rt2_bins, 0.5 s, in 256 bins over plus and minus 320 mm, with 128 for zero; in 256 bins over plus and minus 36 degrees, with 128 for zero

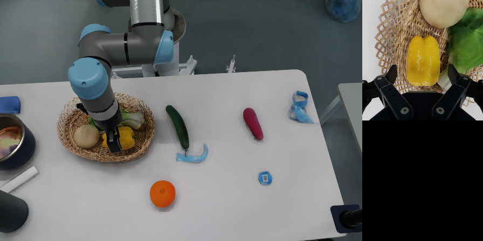R 535 140 76, 0 -1 -100, -82 -58 1, 88. Camera 778 459 856, -42 -19 -89, -41 91 0

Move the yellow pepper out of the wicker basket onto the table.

0 128 128 123 128 128 128 0
